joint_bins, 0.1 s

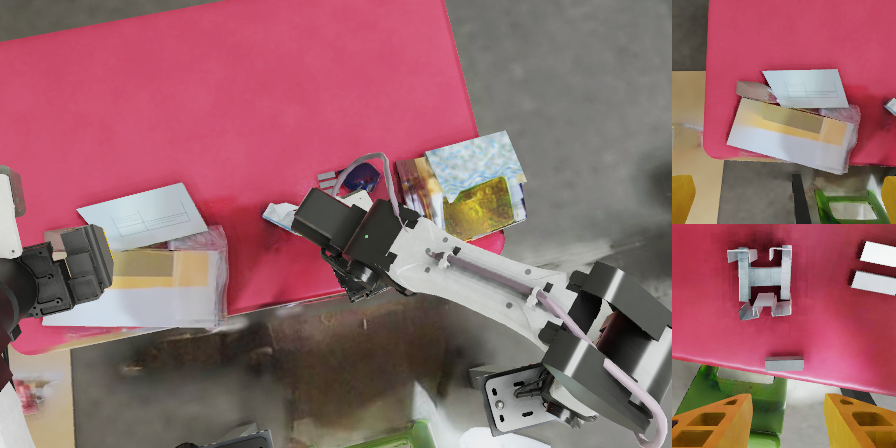R joints 45 101 64 -54 1 33, 212 -40 46, 0 -1 -100, 20 -98 1, 37. L joints 13 77 97 -85 6 12, 271 296 311, 45 0 -89, 0 -100 0, 94. Camera 111 36 959, 19 -5 -98, -23 -97 0

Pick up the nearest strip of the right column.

128 130 126 131 128 126 98 128 128 128 128 128 128 255
